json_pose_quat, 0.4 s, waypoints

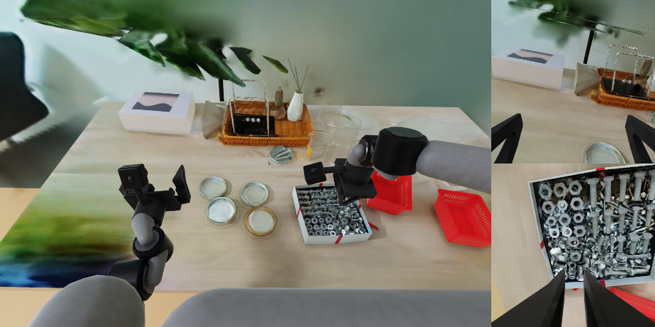R 412 -180 133, 0 0 -100, 100 -5 0, 16. L 449 250 186, 100 0 0, 0 -99 15, 89. Base. Camera 66 60 613, 69 -1 -72, 0 -100 1
{"right": {"position": [0.412, -0.180, 0.133], "rotation": [0.001, 0.724, 0.690, -0.001], "gripper": 0.016}, "left": {"position": [0.449, 0.250, 0.186], "rotation": [0.054, 0.706, 0.053, 0.705], "gripper": 0.089}, "base": [0.000, 0.000, 0.000]}

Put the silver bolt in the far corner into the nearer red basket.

{"right": {"gripper": 0.017}, "left": {"rotation": [0.054, 0.705, 0.053, 0.705]}, "base": [0.019, -0.003, 0.026]}
